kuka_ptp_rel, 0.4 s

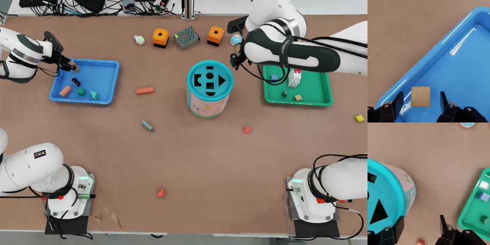R joints 15 1 19 -122 -2 125 12, 459 -222 248, 5 0 -100, 38 -92 2, 61. L joints 25 26 -12 -122 -41 153 101, 602 631 56, 27 -33 -91, -77 -64 0, 63. Camera -98 3 1024, 36 2 -93, 1 -100 -2

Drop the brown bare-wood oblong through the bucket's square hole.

R: PTP_REL {A1 -2.54, A2 0.22, A3 -4.21, A4 -2.33, A5 3.57, A6 1.80, A7 -22.18}
R: GRIP(61.7)
L: PTP_REL {A1 -0.32, A2 -0.02, A3 0.29, A4 0.09, A5 -0.21, A6 -0.11, A7 0.09}
L: GRIP(58.1)
